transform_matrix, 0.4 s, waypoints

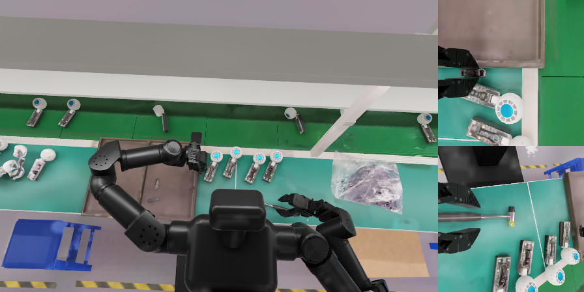R 177 -253 60, 14 49 -86, 96 -28 0, 43. L 347 138 64, 0 0 -100, -3 -100 0, 17. Camera -33 44 1276, 39 0 -92, 3 -100 1
right matrix: 0.238 0.961 0.142 0.177 0.828 -0.277 0.488 -0.253 0.508 0.002 -0.861 0.060; gripper: 0.043
left matrix: 1.000 -0.025 -0.003 0.347 -0.025 -1.000 -0.001 0.138 -0.003 0.002 -1.000 0.064; gripper: 0.017

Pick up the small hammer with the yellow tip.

right matrix: 0.226 0.966 0.128 0.175 0.835 -0.260 0.484 -0.248 0.501 -0.002 -0.865 0.057; gripper: 0.042
left matrix: 0.990 -0.141 0.000 0.347 -0.141 -0.990 0.001 0.120 0.000 -0.001 -1.000 0.066; gripper: 0.003
